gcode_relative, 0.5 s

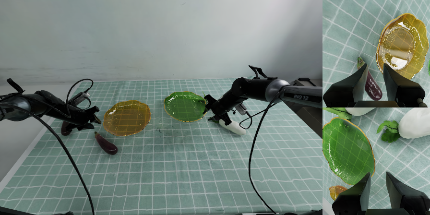R 385 -186 94, 31 22 -92, -77 -51 -38, 30. L 353 331 92, 34 -24 -91, 44 -81 38, 31. Camera 6 28 539, 70 1 -71, -1 -100 -2

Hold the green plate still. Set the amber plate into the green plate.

T1 G91 G1 X11.9 Y7.2 Z-19.5 A0.0 B0.1 C0.0 S29.5
T2 G91 G1 X11.9 Y-4.9 Z-19.4 A-0.1 B0.0 C0.1 S29.7
